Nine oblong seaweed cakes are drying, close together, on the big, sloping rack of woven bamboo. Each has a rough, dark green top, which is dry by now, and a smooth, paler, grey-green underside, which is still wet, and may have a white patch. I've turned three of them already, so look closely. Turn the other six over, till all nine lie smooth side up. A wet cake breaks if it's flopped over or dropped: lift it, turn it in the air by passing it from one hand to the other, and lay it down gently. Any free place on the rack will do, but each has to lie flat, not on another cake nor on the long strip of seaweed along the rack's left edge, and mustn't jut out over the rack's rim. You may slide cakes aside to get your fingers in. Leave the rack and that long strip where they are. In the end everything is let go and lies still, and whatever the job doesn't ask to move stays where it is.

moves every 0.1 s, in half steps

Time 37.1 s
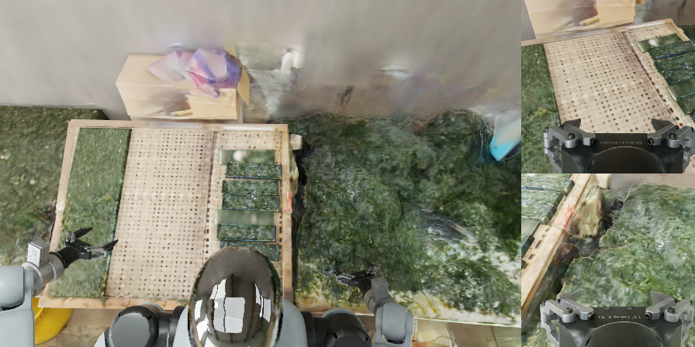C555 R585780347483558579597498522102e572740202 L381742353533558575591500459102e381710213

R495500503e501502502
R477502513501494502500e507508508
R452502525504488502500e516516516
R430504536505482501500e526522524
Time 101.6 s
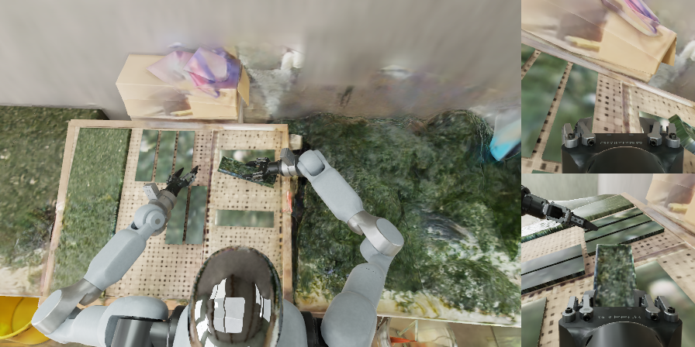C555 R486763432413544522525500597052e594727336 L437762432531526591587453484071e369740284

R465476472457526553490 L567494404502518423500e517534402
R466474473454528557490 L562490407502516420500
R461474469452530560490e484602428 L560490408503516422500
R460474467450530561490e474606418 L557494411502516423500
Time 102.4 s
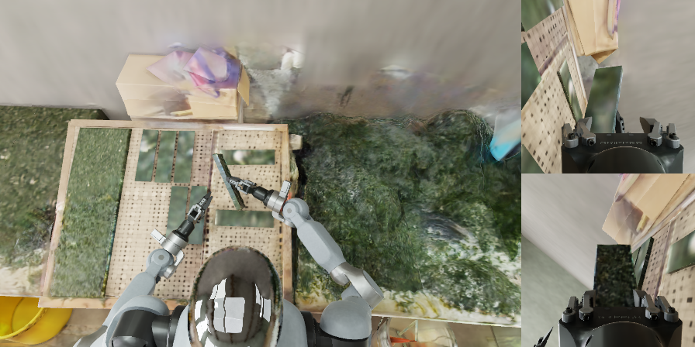C555 R472757421414493550524581553052e583763307 L460757399553476581505405469072e385756257

R472472475464524549490 L511506480499504482500
R474474476469520543490 L507510492499502494500
R485476486477516532490e466526457 L497504499
R489478488482512524490e481514474 L500504500
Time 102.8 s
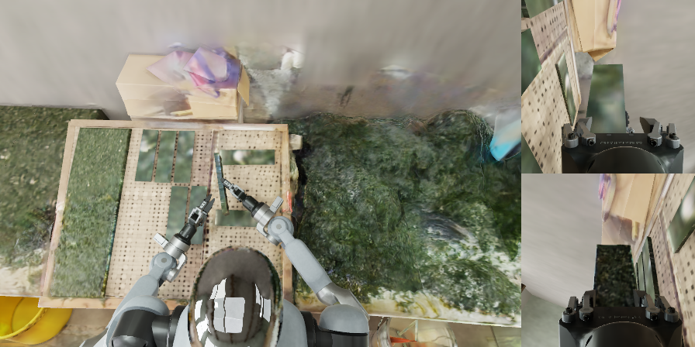C555 R467755417425484564507595532052e574771295 L461758397553473581499405469072e387758256

R494484494492506514490 L500504500
R494490494497502506490 L500504500
R502490503
R504490502e507496508
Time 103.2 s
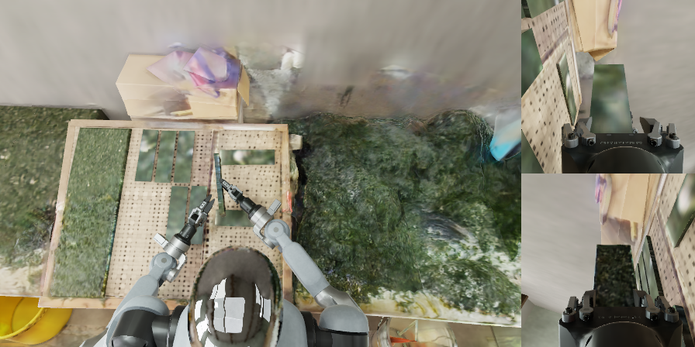C555 R466754416427483566504596529052e573772294 L461758397553473581499405469072e387758256

R504488502e508496507
R504488502
R502490503
R502494503
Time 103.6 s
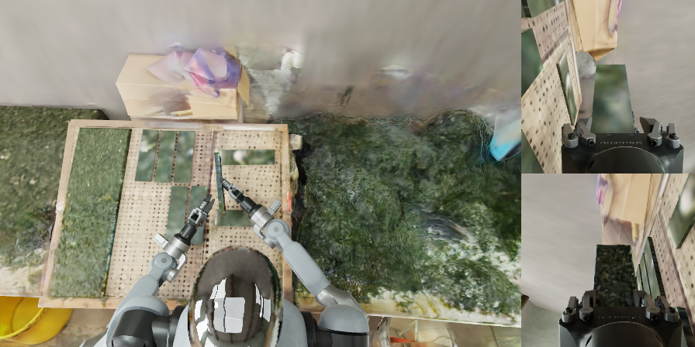C555 R466753416427483566503596529052e574772294 L461758397553473581499405469072e387758256

hold
hold
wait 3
L507498508
L512496516
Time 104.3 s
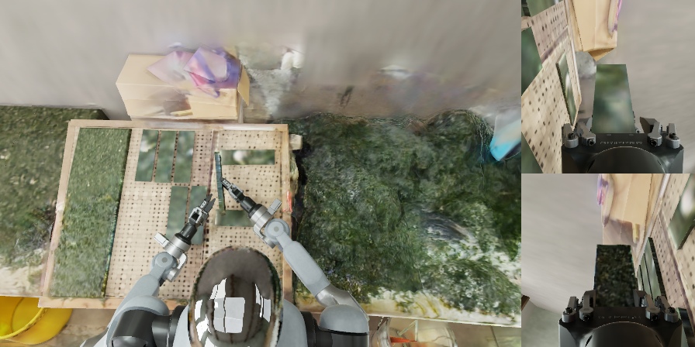C555 R466753416427482566503596529052e574772294 L462758398553473581499405469072e388758257

L520492530498500501500
L525492539
L525488536
L520492530
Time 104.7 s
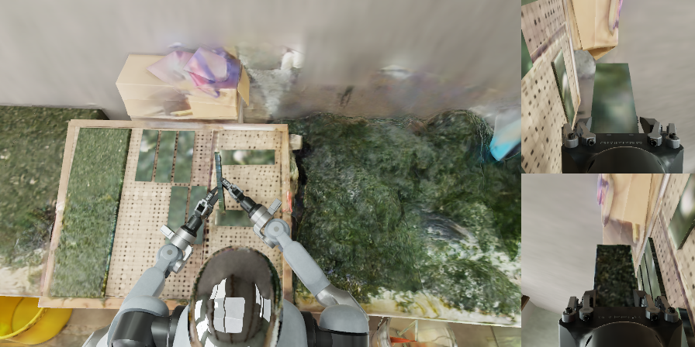C555 R466753416427482566503596529052e574772294 L466756405553474581499405470072e390761262

L510496517
L504500507
L501504502498502501464
L501502502500502500465
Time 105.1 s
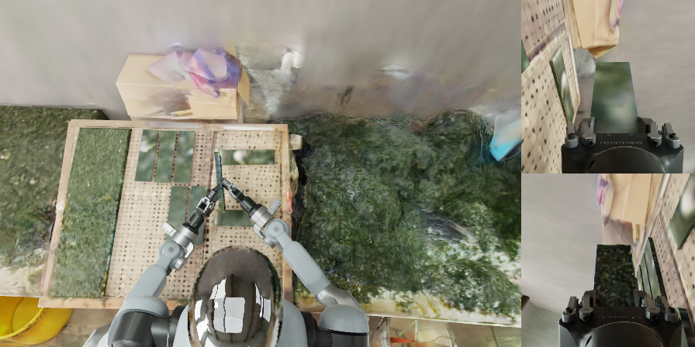C555 R467753416427482566503596529052e574772294 L468755407553474580498405470058e391762265

L498502501500500500474
L498500501500498500484
L498500501500498500484
L498500501500500500484
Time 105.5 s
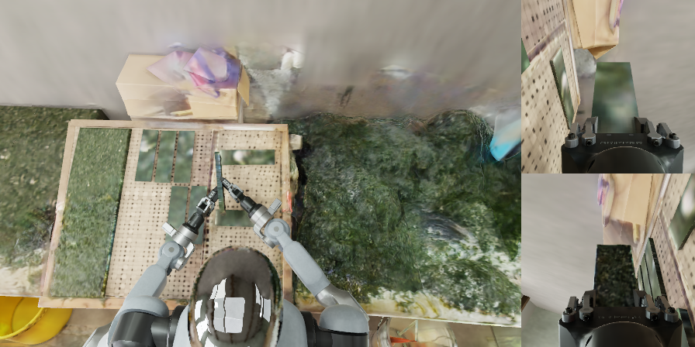C555 R467753416427482566503596529052e574772295 L468755407553474581498405470052e391763265

hold
hold
R500502500500500500520
R500502500500500500520
R510502497500498500517 L496500500
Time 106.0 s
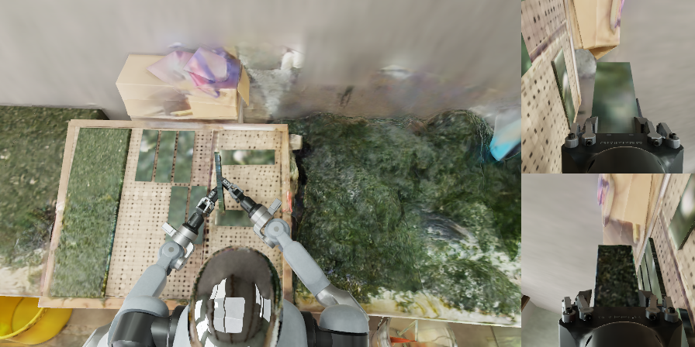C555 R467753416427482566503596529066e574772295 L468756407553474581499405470052e391762265

R520502495500500500505e528492500 L493498500
R543502491e541488488 L484498500
R553502483 L478500501
R572508465 L471504514499496514490
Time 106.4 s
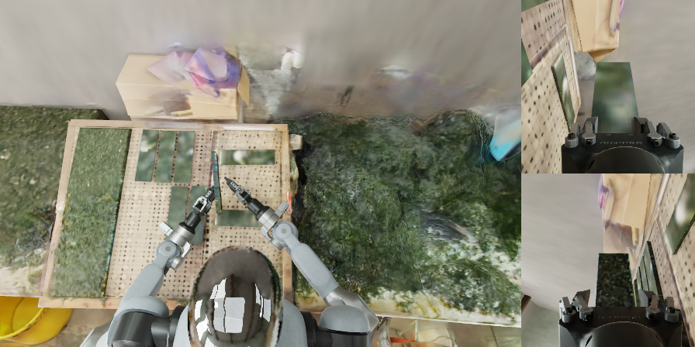C555 R475753413427482566503596529071e582769291 L464756408553475581501404470052e389761265

R587514450 L469506527498494529490
R581518444 L469498546500490544490
R567514448 L471494558501488557490
R538508466 L470490568501486569490
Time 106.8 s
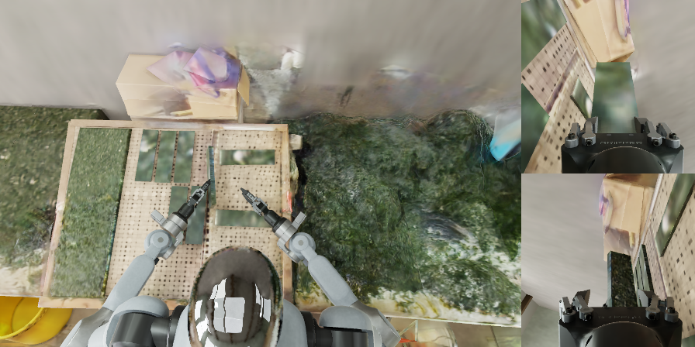C555 R488756404427482566503596529071e593766280 L458759416552493585530408474052e382756270

R521506484 L470490573500486576490e468472565
R508500493 L473494573499486579490e481478575
R505500497 L474502575499484582490
R503498501 L474508575499484582490
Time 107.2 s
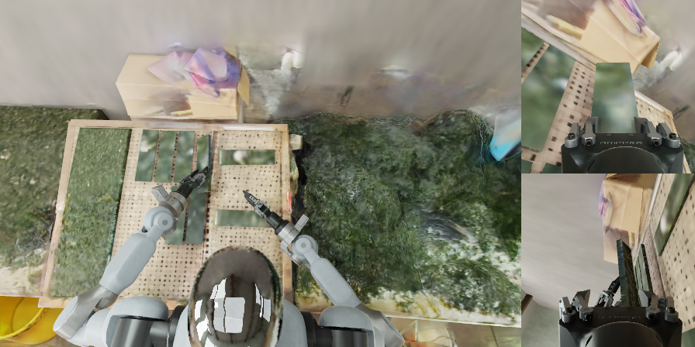C555 R491756402427482566503596529071e595765278 L448761434533525591584448484052e378750288

L479512572498486577490
L481520564497488566490
L484524556497488559490e536502578
L490524538497492543490
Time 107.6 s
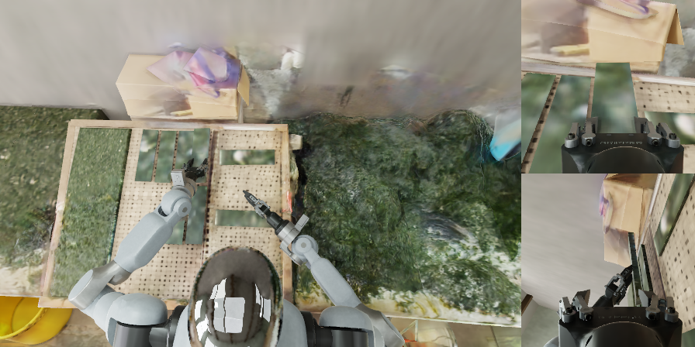C555 R491756402427482566503596529071e595765278 L444764447510536593599491493052e382749305

L500522523497494527490
L497516511499496514490
L506512503e493486511
L503506501e488484507
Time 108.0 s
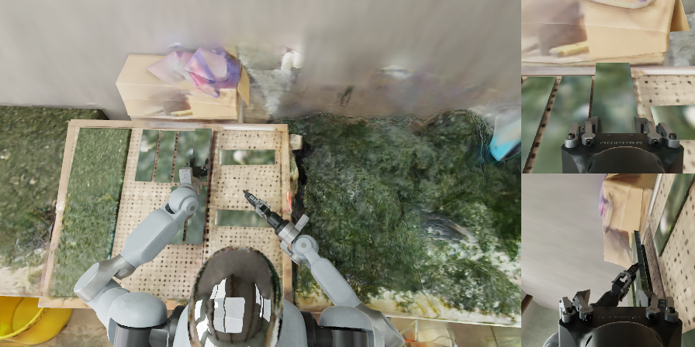C555 R491756402427482566503596529071e595765278 L444767449504538593600500495052e384749309

hold
hold
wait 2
L500506500
L499512503
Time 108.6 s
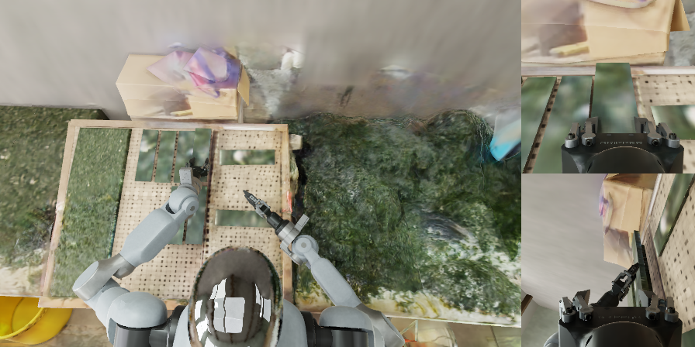C555 R491756402427482566503596529071e595765278 L444767449504537593600500495052e383748310

L500526504
L504534507
L504540507e502500503
L503538510e502498503
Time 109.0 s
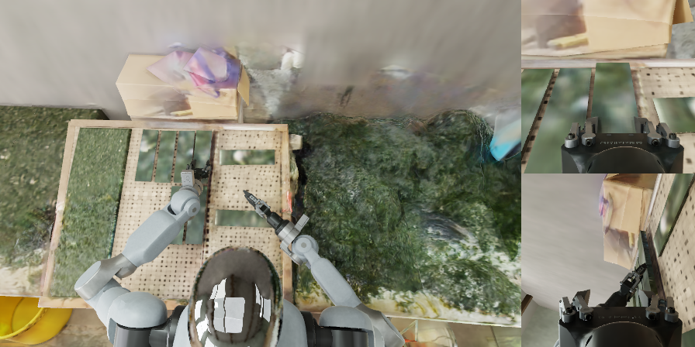C555 R491756402427482566503596529071e595765278 L444773451504537593600500495052e384748310

L501530509
L501520506
L504510502
L504504500
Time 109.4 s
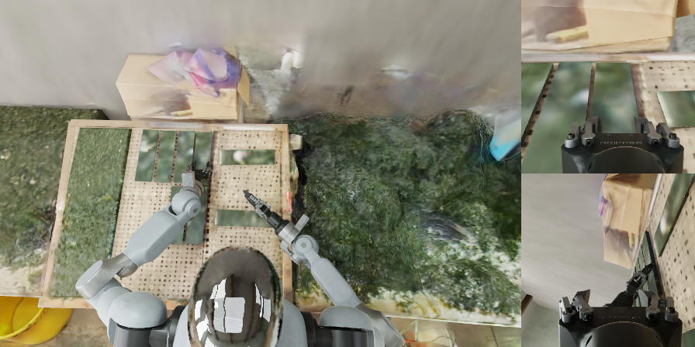C555 R491756402427482566503596529071e595765278 L443776452504538593600501496052e384748311

L504502500500502500514
L504502500500502500512
L502502499500500500510
hold
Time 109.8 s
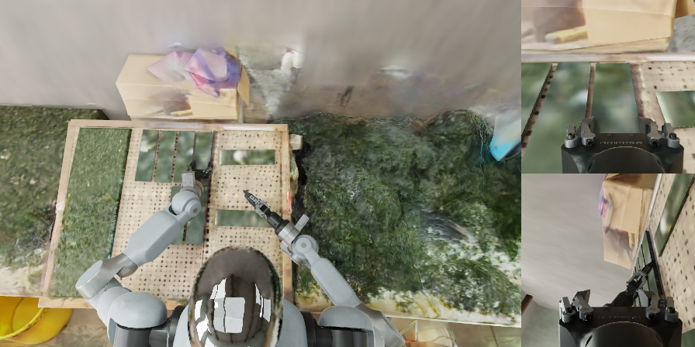C555 R491756402427482566503596529071e595765278 L444776452504537593600501495063e384748311

hold
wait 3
L501492497
L501482495
L499462487
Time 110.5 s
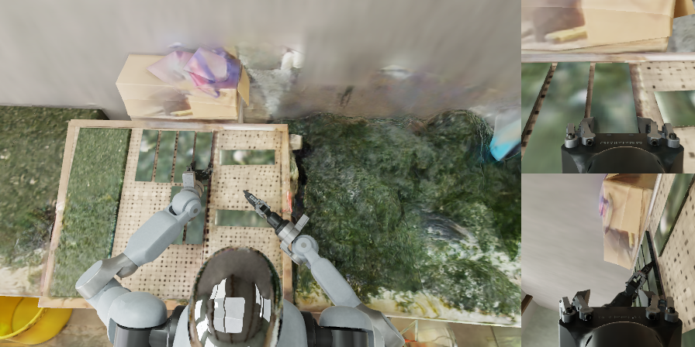C555 R491756402427482566503596529071e595765278 L444775451504538592600501495063e384748310

L496446481
L497436467
L501436453
L501448449502502499509
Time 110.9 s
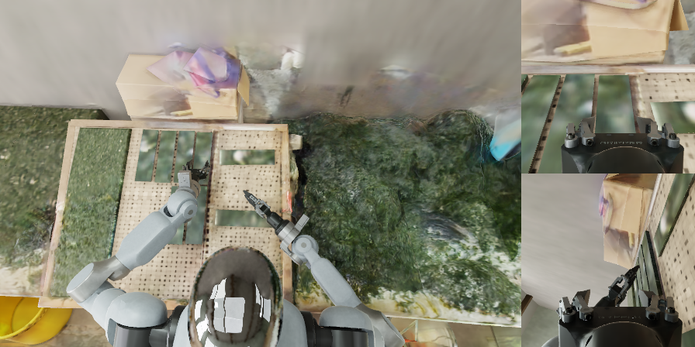C555 R491756402427482566503596529071e595765278 L443765444504538592600501496064e380745307

L502458451502502499509
L500476461500502500507e472476484
L505480472e477476492
L502488487
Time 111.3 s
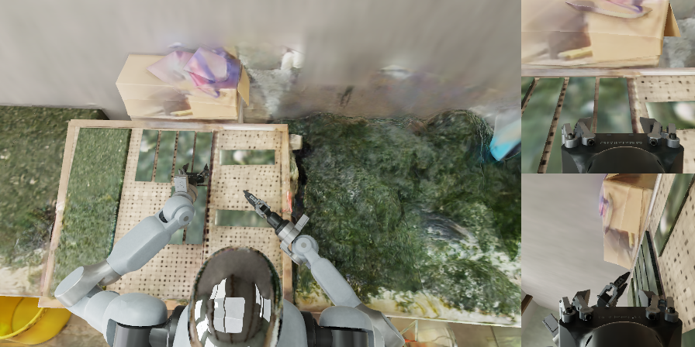C555 R491756402427482566503596529071e595765278 L443760437504538592600500495072e375742304

L504492495
L502496499
L502496499
hold
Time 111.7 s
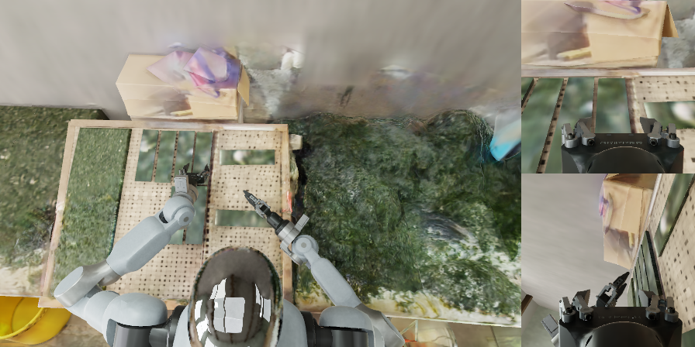C555 R491756402427482566503596529071e595765278 L443760437505538592600500495072e375742304

hold
hold
hold
hold
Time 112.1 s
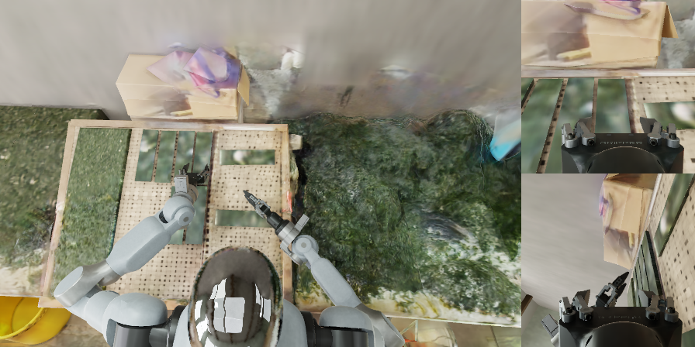C555 R491756402427482566503596529071e595765278 L443760437505538592600500495072e375741304

hold
hold
hold
hold
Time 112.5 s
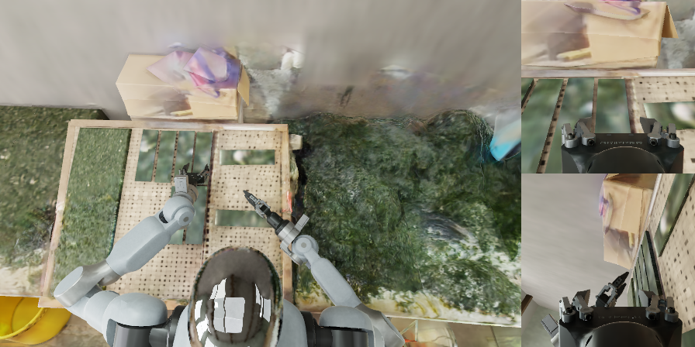C555 R491756402427482566503596529071e595765278 L443760437505538592600500495072e375741304

done
